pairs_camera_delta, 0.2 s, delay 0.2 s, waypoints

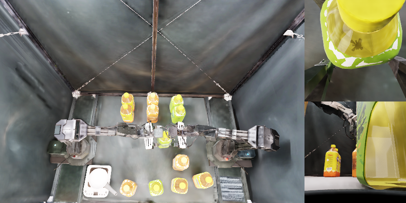R 113 226 1106, -59 34 74, 1 -91 42, 68. L 40 227 1102, 64 31 71, -2 -91 41, 69. Camera 1251, 2 -43 -90

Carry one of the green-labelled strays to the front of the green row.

R: position x=+46 y=-33 z=+21 rotation rx=-0.4 ry=+1.7 rz=+1.7 grip=-15 | L: position x=+52 y=-36 z=+20 rotation rx=-0.7 ry=+1.2 rz=+0.2 grip=-16
